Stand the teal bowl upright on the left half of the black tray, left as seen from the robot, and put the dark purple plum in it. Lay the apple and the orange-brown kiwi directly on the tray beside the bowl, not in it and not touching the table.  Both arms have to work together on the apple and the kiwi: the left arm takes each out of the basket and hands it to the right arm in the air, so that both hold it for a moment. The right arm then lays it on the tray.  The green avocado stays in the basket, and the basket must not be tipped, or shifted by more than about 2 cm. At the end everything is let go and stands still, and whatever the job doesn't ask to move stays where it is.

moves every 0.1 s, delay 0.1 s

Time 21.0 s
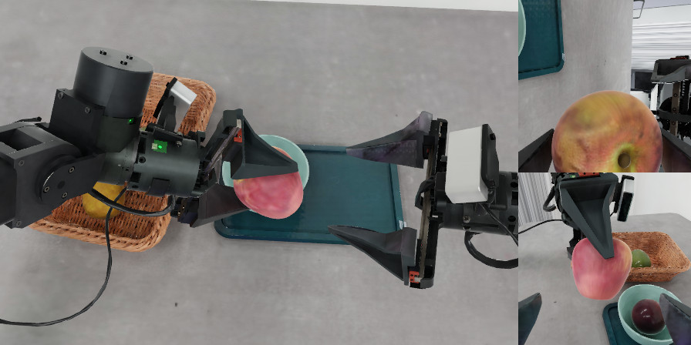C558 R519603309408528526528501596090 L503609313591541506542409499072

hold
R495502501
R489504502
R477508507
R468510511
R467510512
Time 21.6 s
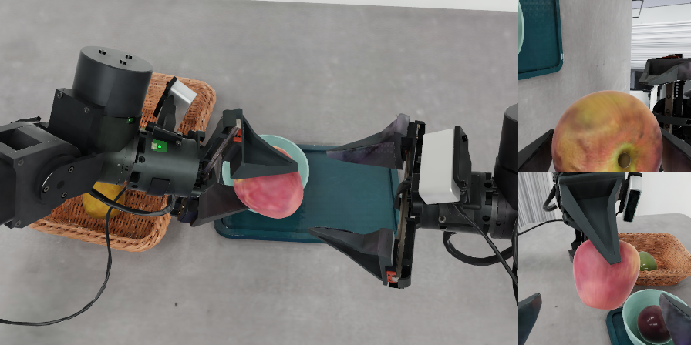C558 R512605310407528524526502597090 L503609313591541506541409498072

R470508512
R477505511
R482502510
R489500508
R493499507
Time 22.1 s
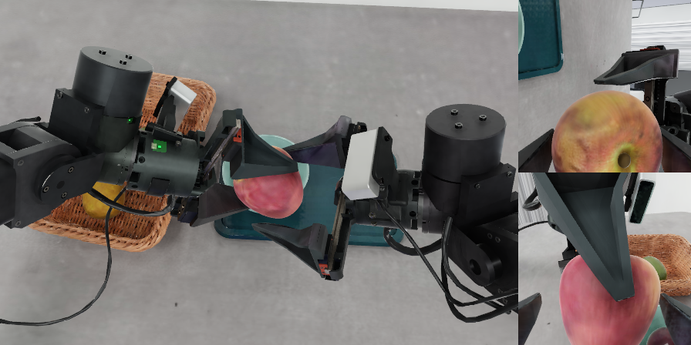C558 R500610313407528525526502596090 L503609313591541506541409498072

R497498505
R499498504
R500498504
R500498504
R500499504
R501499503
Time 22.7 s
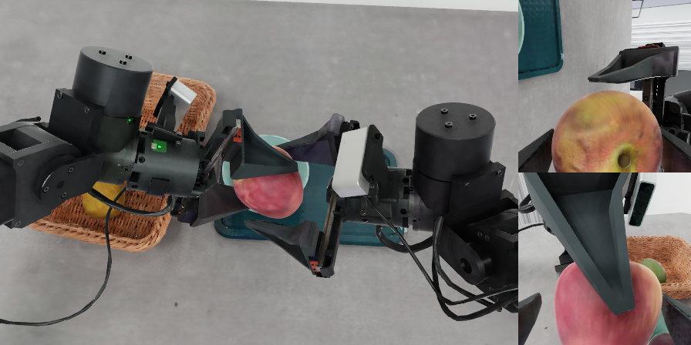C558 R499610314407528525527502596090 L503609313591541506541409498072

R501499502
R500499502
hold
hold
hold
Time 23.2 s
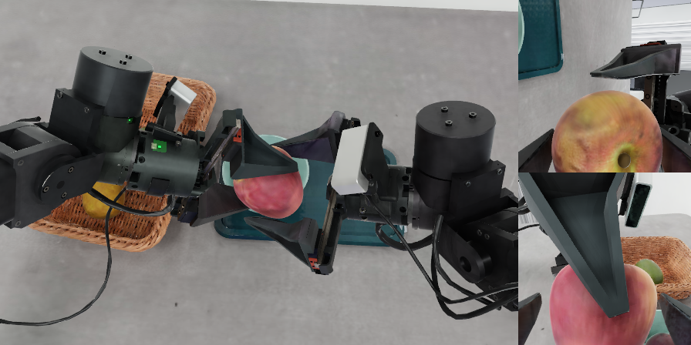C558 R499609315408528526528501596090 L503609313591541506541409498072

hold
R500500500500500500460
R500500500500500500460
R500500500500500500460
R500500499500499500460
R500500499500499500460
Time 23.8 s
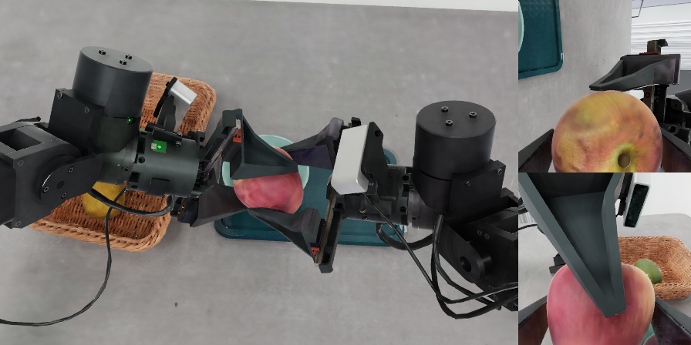C558 R499609315408528527528501596070 L503609313591541506541409498072

R500500499500499500460
hold
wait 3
L500501500500500500520
L500501500500499500520
L494498500500500500517
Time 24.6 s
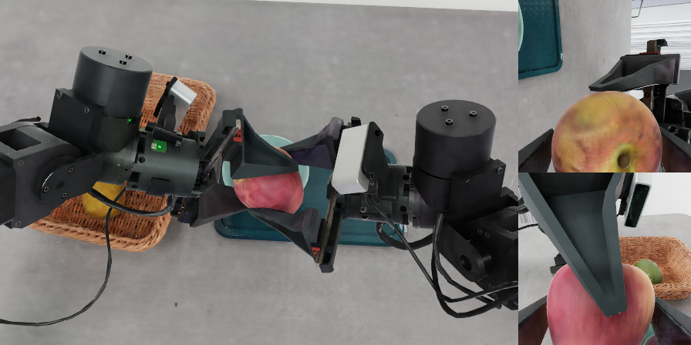C558 R499609315408528526527501596070 L504609313591541506541409498080

L488496499
R506497500 L472496498499499504500
R512495498 L460496498500499507500
R527499507499503496490 L448511502500496520500
R537505516497505492490 L442525506501493531500
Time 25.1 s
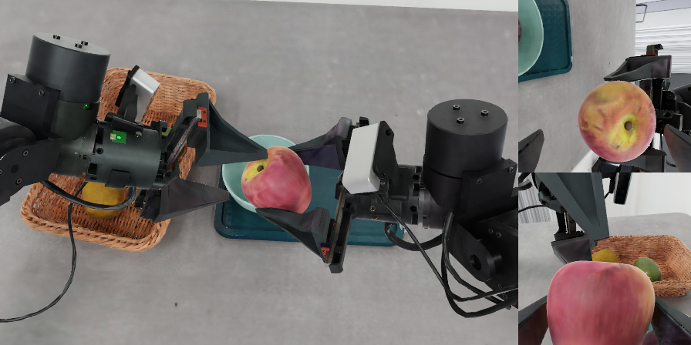C558 R502609315408528526528502596070 L492606315588546509546411497090

R540518536495509486490 L436535507501491538500
R536527547493510482490 L433537508502491539500
R535536554491511478490 L433536509502491539500
R536537554490511478490 L433534510502491539500
R532542547490511478490 L439530509501491536500
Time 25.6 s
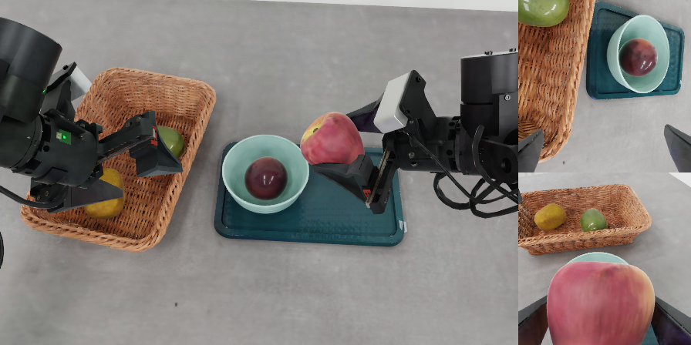C558 R520618335422552535543503590070 L464620321548584524586450502090

R529549539490512477490 L444527508501492532500
R517554520492509482490 L460519505501494523500
R508556506494506488490 L472513503500496516500
R500540500497503494490 L486507501499498508500
R499524501 L493504499499499504500
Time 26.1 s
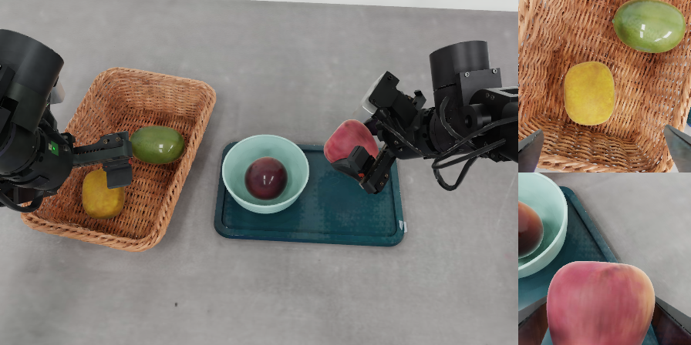C558 R530641346444575535555502584070 L445628325512594531598485509090

R500509503 L496502498
R500507502 L497502498
R501505500 L497502498
R501504499 L498502498
R501503500 L498502498
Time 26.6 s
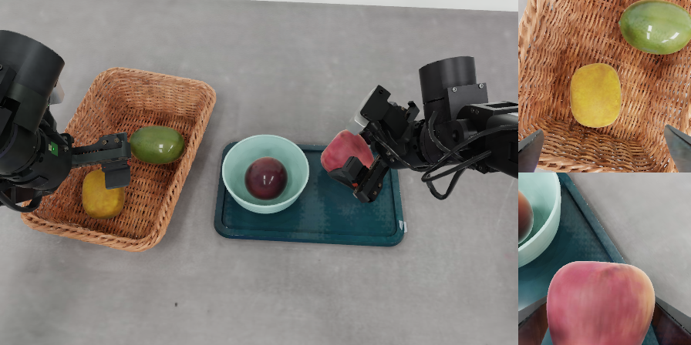C558 R530645347445575536555501583070 L444629325510595531599486509090

R501502500 L499502498
R500502500 L499502498
R501502500 L500501499
R500502500
hold
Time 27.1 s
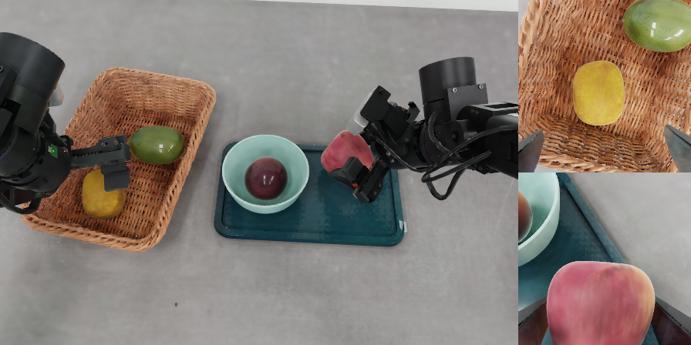C558 R530645347445575536556501583070 L444629325509595530599487510090

hold
hold
hold
R500500500500500500518 L499504503500500500488
R501500500500500500518 L498509506500500500488
R503493498500500500516 L498521511501500500493
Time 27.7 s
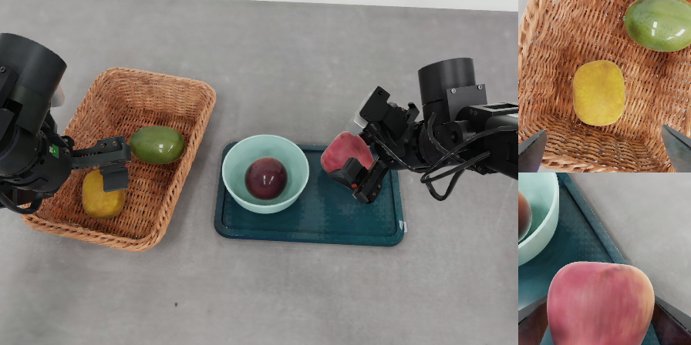C558 R530645347445576536556501583078 L444630325509595530599487510083

R505487496 L498531514
R512471491 L500532513
R517459486 L501526512
R526450470 L502519509
R531450455500497500500 L501517507
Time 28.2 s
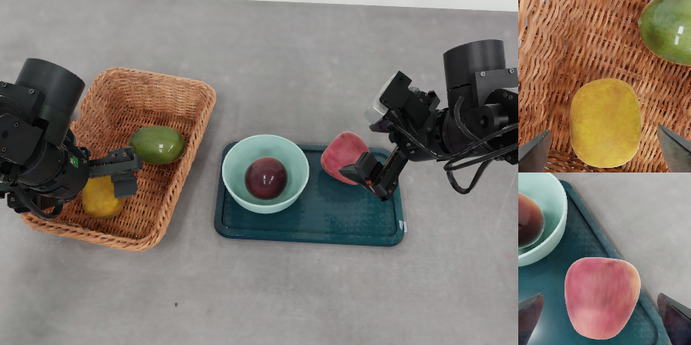C558 R535634343446575537557501582087 L444643330509595530599488511079

R531457450499496500500 L501512505
R528464452498495501500 L500508503
R519477464497496501500 L500504502
R511485474498497501500 L500502501
R503494486 L499502500
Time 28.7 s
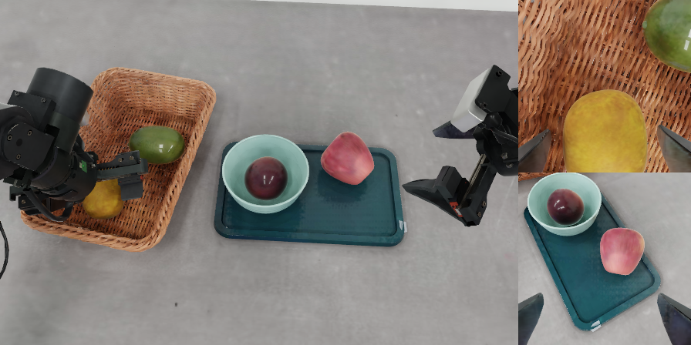C558 R547616325444575536554501584087 L444647332509595531599487511079

R501496493
R500499496
R500499496
R499499497
R499499497
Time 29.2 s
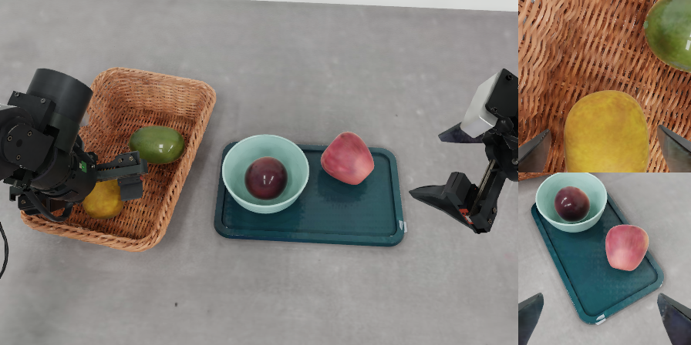C558 R547615323444575535554501584087 L444647332509595531599487510079

R499499497
R500499498
hold
hold
hold
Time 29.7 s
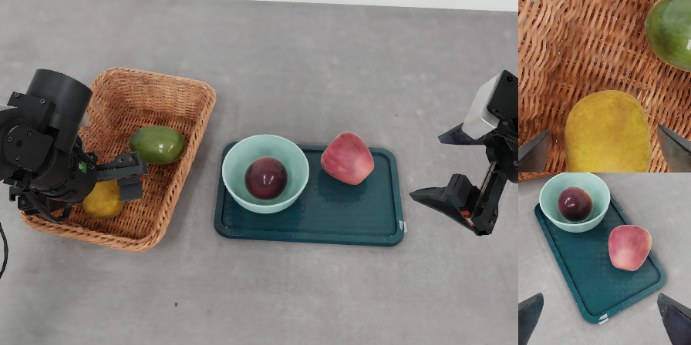C558 R547615323443575534553502585087 L444647332509595531599487510079

hold
R494497497501498503500 L501500500500500499460
R489495495502495506500 L501500500500500499460
R475489490505489513500 L501499500500500500460
R464485486507485519500 L500499500500500500460
R457480483509482524500 L500499500500500500460
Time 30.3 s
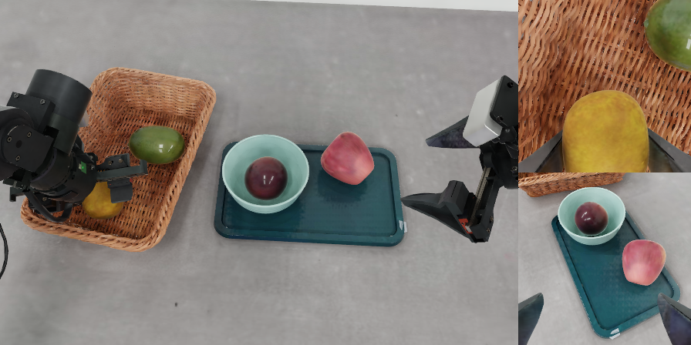C558 R541613320433567531546505589087 L444647332510595531599487510053

R456479483510481526500 L500499500500500500460
R460479484509482524500 L501494500
R464481486508484521500 L502489500
R475486491506489515500 L506474500500500499490
R484491495504493510500 L509462499501500497490
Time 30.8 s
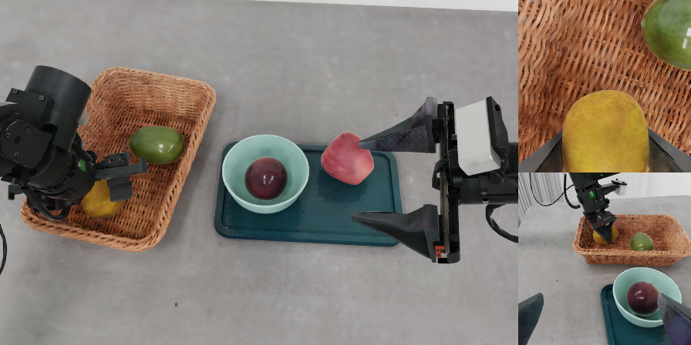C558 R523604312408534516518503598087 L445645331509595530599487510053

R492496499502497505500 L520448495501502486490
R496499500 L530442491500504476490
L547450487499506469490
L558461483499506467490
L568474480499506467490
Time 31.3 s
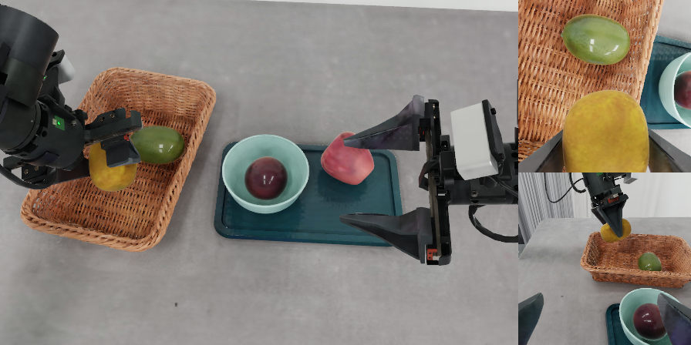C558 R520603312405528513514501599087 L458622328538588529591459505053

L572477482500505467490
L572478484501505468490
L571477485501505468490
L565477487501504470490
L559477488501504472490
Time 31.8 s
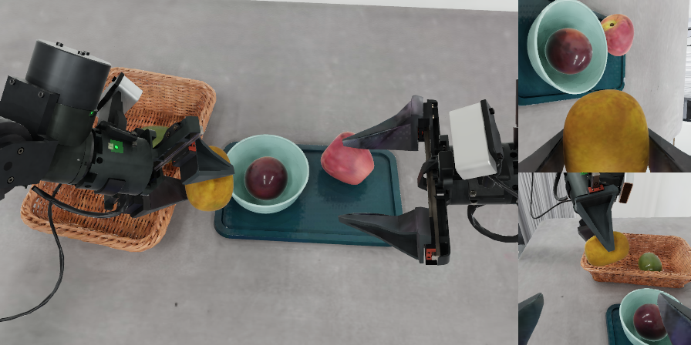C558 R520603312405528513514501599087 L489615318577561521562422500053

L541481493502502480490
L527486496501502486490
L513490500501501492490
L506494500501501496490
L502496500
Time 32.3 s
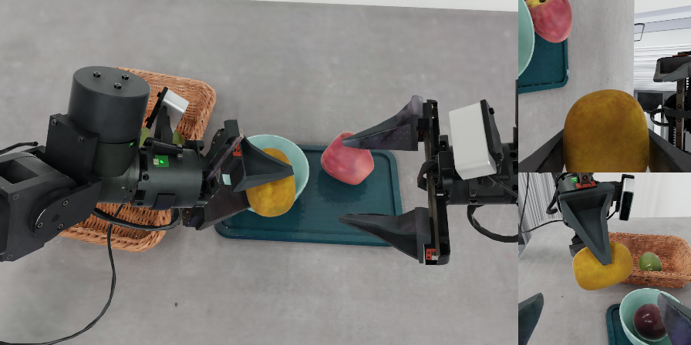C558 R519603312405528513514501599087 L503610314589541519542409499053

L501497499
L501497499
L501497499
L501497499
L501498500
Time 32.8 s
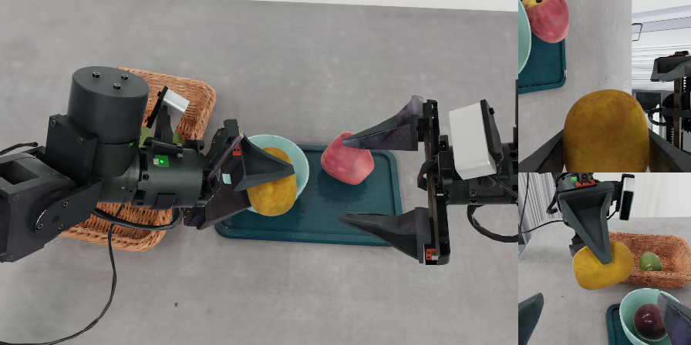C558 R519603312405528513514501599087 L504610314589540519542409498053

hold
hold
R495502501
R489504502
R476508504
R467511507
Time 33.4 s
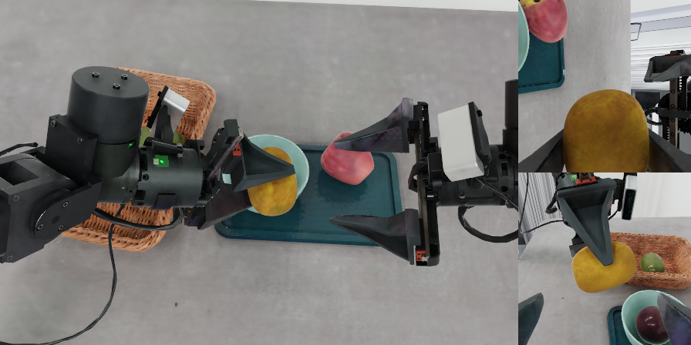C558 R516604312405528512513501599087 L504609314590540519541409498053

R465510508
R469508508
R476505507
R481504505
R488502504
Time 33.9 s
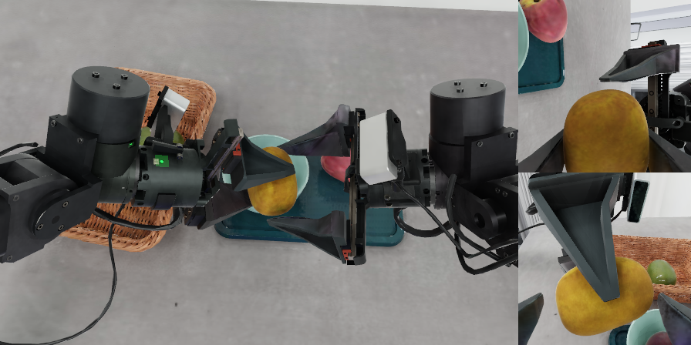C558 R502609314405528512513502599087 L504609314590540519541409498053

R493501503
R497501503
R499501502
hold
hold
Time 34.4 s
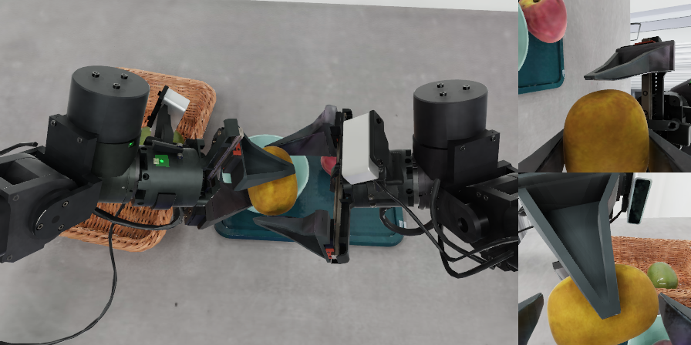C558 R499610315405528513514502599087 L504609314590540519541409498053

hold
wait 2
R500500501500500500460
R500500501500500500460
R500499501500500500460
R500499500500500500460
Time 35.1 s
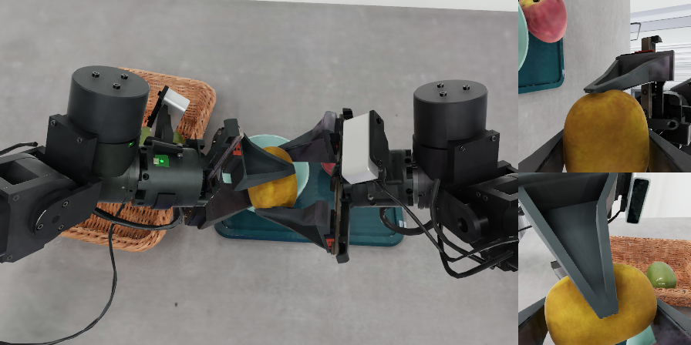C558 R499610315405528513514501599068 L504609314590540519541409498053

R500499500500500500460
R500499500500500500460
hold
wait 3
L500500500500500500522
L499500500500500500522
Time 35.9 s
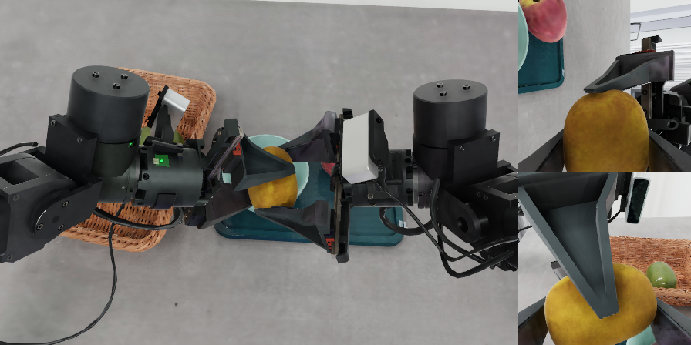C558 R499610315405528513514501599068 L504609314590540519541409498054

L494497498500500500519
L488496497
R506498500 L476494492501500502500
R512496499 L466494488501501504500
R528499501500502498490 L465496486508503515500
